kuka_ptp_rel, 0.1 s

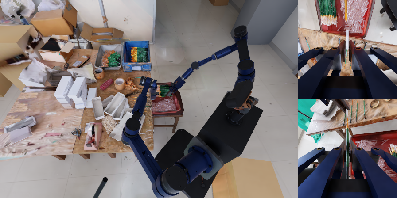R joints -23 18 -108 140 23 -36, 435 -180 78, 22 69 -69, 71 -60 -37, 5. L joints -9 88 -48 84 -60 -113, 523 -56 76, 28 -24 -93, -71 59 -37, 6. Camera 23 523 1077, 41 -44 -80, -74 -67 -1

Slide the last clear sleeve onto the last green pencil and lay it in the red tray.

R: GRIP(2.3)
L: PTP_REL {A1 -0.14, A2 0.73, A3 0.78, A4 -0.13, A5 -0.24, A6 0.04}
L: GRIP(3.9)
